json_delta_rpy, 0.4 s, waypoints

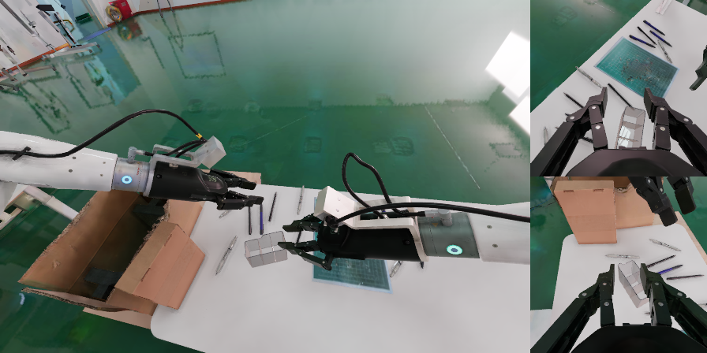R 396 75 284, 5 85 -53, 100 -8 -2, 34. L 487 172 299, 42 -66 -62, -79 -61 11, 49. Camera 215 21 707, 61 26 -75, 25 -96 -12

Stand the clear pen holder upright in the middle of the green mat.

{"right": {"position": {"x": 0.7, "y": 30.6, "z": -42.8}, "rotation": {"roll": -6.5, "pitch": 0.6, "yaw": 0.4}}, "left": {"position": {"x": 25.3, "y": 26.2, "z": -36.3}, "rotation": {"roll": 6.1, "pitch": 2.8, "yaw": 6.0}, "grip": 0.53}}
